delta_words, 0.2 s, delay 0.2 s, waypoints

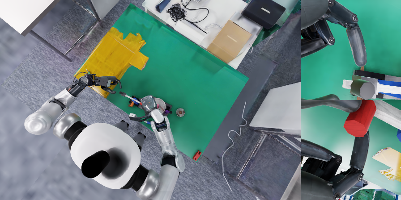R -52 963 103, -20 95 26, -27 -31 91, 18, tips 69 131 57, 54 126 141, 33 96 74, 11 104 76, -12 113 68. L -215 933 194, 59 43 -69, -78 8 -62, 37, tips 50 -125 94, 3 -137 149, -10 -96 73, -31 -98 75, -50 -97 68. Camera 1117, 1 99 13, 100 -1 0

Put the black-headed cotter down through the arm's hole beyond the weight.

R right 0 tipaway 0 close 8t501500501i500500500 L left 5 up 8 away 6 tipaway 0 open 5t500500499i500501500m500500500
